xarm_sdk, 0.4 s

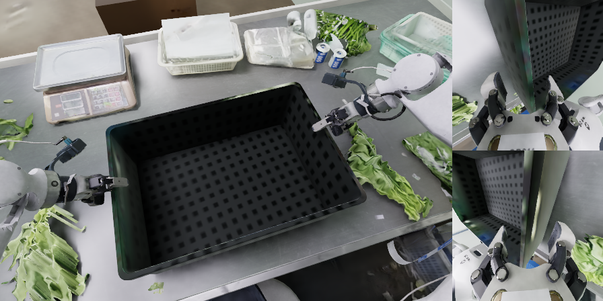R 487 -352 205, 16 55 -82, 10 -83 -54, 85. L 487 239 202, 15 -56 -82, -10 -83 55, 85. Camera 201 31 798, 45 -14 -88, -30 -95 0
right.set_servo_cartesian([487.2, -351.9, 205.4, -146.3, -10.8, -0.1])
right.set_gripper_position(575)
left.set_servo_cartesian([486.9, 239.2, 202.3, 146.2, -10.4, 0.0])
left.set_gripper_position(575)

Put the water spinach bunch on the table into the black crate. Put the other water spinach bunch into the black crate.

right.set_servo_cartesian([456.4, -393.0, 242.0, -149.7, -17.8, 1.9])
right.set_gripper_position(844)
left.set_servo_cartesian([473.2, 283.1, 239.8, 149.6, -16.8, -0.4])
left.set_gripper_position(844)
